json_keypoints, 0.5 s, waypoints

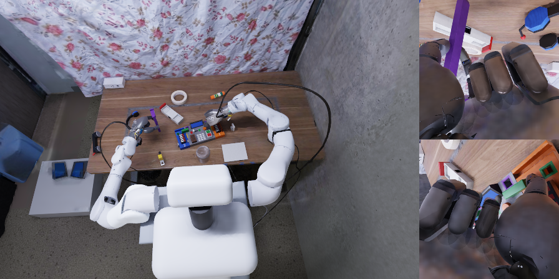R 604 -52 66, 55 19 -81, 23 -97 -8, 55, tips -51 -123 239, -51 -189 243, -20 -140 138, -1 -142 133, 16 -149 128. L 569 275 113, 23 -53 -82, 91 41 -2, 11, tips -80 151 210, -80 176 215, -43 152 124, -25 150 119, -8 162 112. Camera -192 -21 1305, 47 -1 -88, -6 -100 -1
{"right": {"points": [538.7, -74.8, 163.4, 595.8, -15.3, 68.5, 613.0, -88.1, 62.8], "thumb": [-50.7, -123.1, 238.5], "index": [-51.0, -188.9, 243.1], "middle": [-19.6, -139.9, 137.9], "ring": [-0.9, -141.7, 133.2], "little": [16.2, -149.3, 128.0]}, "left": {"points": [541.9, 338.1, 211.0, 583.0, 281.3, 112.4, 554.8, 268.5, 112.8], "thumb": [-79.6, 150.9, 210.2], "index": [-80.1, 176.1, 215.4], "middle": [-42.8, 152.1, 124.2], "ring": [-25.1, 150.2, 118.7], "little": [-8.5, 161.7, 111.5]}}

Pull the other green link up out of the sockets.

{"right": {"points": [537.6, -75.6, 154.1, 594.3, -14.1, 59.7, 612.9, -89.5, 53.8], "thumb": [-50.3, -124.0, 238.5], "index": [-50.9, -188.8, 243.1], "ring": [-0.9, -141.7, 133.1]}, "left": {"points": [540.9, 338.4, 210.7, 577.8, 279.5, 112.3, 559.6, 271.2, 112.5], "thumb": [-79.6, 150.8, 210.3], "index": [-80.1, 175.9, 215.3]}}
